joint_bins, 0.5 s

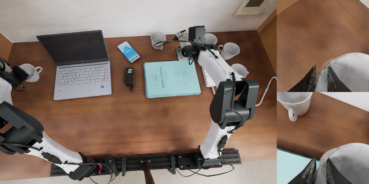R joints 1 120 94 -28 -3 -17, 546 -228 116, 60 6 -80, 29 -95 14, 13. L joints 39 124 100 -29 4 -6, 445 599 123, 54 32 -78, 66 -74 14, 15. Camera 66 25 789, 36 -2 -93, -6 -100 -1

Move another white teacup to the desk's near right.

127 85 80 125 129 128 0 138 91 85 123 149 158 0
